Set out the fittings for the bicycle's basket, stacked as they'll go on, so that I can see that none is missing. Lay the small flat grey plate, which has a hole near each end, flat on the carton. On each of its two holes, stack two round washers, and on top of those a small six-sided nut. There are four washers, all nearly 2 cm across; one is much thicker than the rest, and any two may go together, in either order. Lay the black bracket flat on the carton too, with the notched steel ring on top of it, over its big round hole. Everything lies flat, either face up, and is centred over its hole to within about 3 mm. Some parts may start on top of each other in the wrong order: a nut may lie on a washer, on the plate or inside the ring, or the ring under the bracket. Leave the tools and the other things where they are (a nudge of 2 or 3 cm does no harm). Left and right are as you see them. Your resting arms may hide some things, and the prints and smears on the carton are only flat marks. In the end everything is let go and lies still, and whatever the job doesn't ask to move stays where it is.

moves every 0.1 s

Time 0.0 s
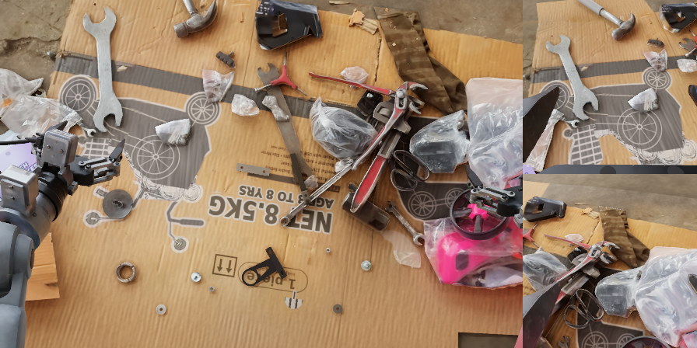C576 R597744320483558580598501520102e611677172 L434745334525557579595501470102e419686184

L505501500500499500460
L510502500499499500460
L525506498495491496460
L534507499491483493460
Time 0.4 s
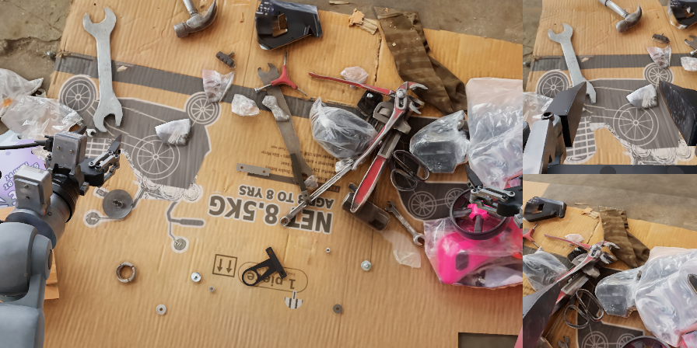C576 R597744320483558580598501520102e611677172 L437748333517562577598497480055e425689184

L549508500489480491470
L549507502489478491482e543519514
L551510502489477490494e511513522
L549515499487478491500
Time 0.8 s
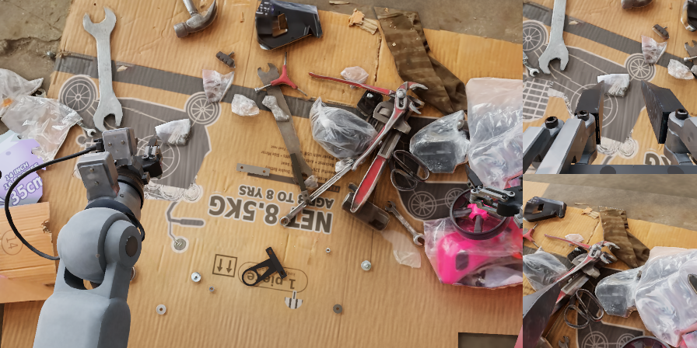C576 R597744320483558580598501520102e611677172 L453754331500573568597485516031e442696188

L551519498486477491500
L553520500487477490500
L550522501487477489500e535513540
L544524501487477491500e506511547
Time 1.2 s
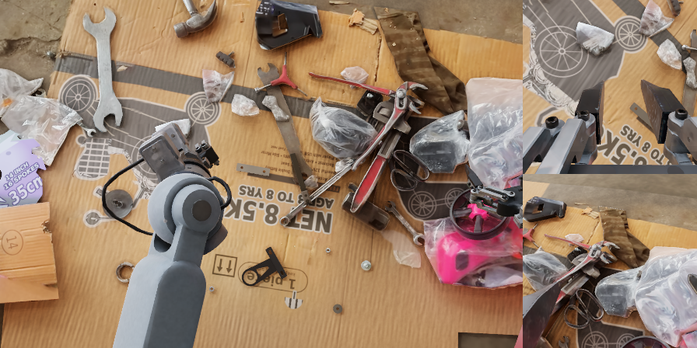C576 R597744320483558580598501520102e611677172 L471763328490586549582479553031e458702202

L540526501487479493500
L541528500487478492500
L538530499486477491500e499503554
L536532500486478492500e497500556
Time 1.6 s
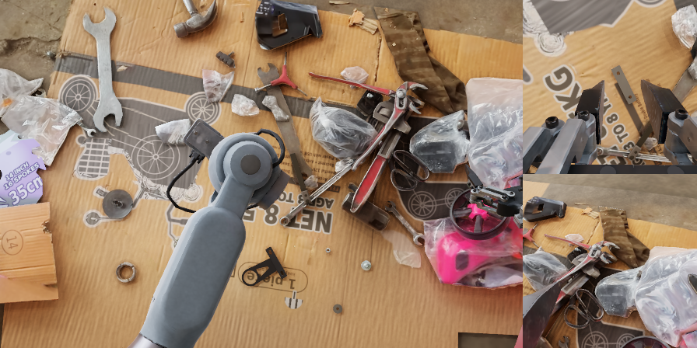C576 R597745320483558580598501520102e611677172 L488775325489596527555484582031e460704222

L527535501487478493500
L525538500486478493500
L517537498487480494500e499493543
L509533501490483495500e497492537
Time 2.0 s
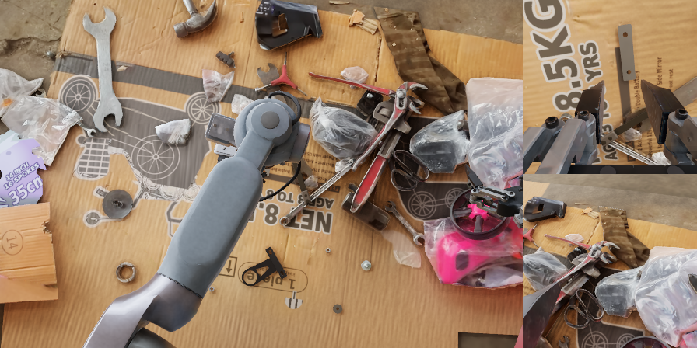C576 R597745320483558580598501520102e611677172 L499789324495600506526496596031e462702240

L500524501493489498500
L496516500495493499500
L500507500498496499500e495498509
L499503500e492499506
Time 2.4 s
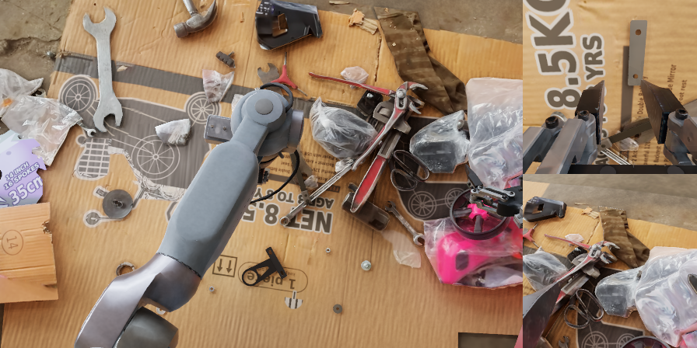C576 R597745320483558580598501520102e611677172 L499795323497600499517501599031e461701245

L497500502
hold
hold
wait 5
L499503501
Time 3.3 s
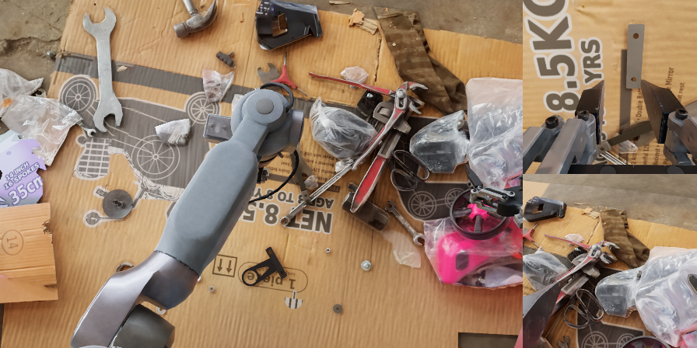C576 R597745320483558580598501520102e611677172 L498795324496600500517501599031e460701246

L499506502
L499507502e489497510
L499507503e485496513
L495506505
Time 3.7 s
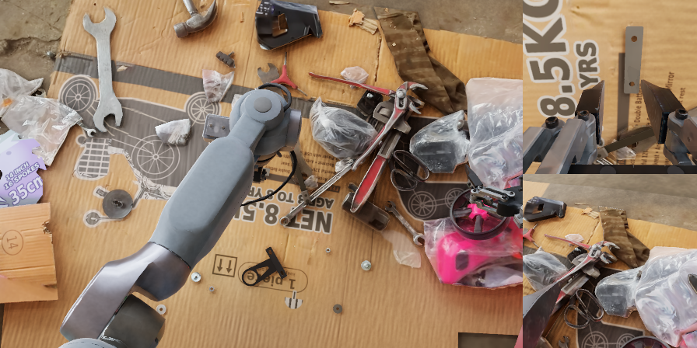C576 R597745320483558580598501520102e611677172 L498798325497600500517501599031e457700250

L497506503
L499507502
L500507503e488495513
L501506503e485493516
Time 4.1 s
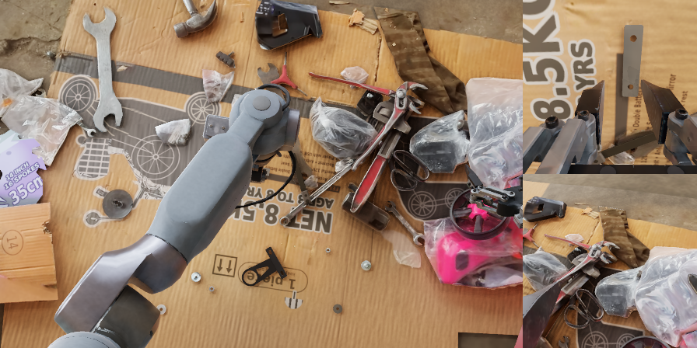C576 R597745320483558580598501520102e611677172 L498800326498600499516501599031e455699253

L494506505
L497507503
L499507502500501500500
L501506503e494495511
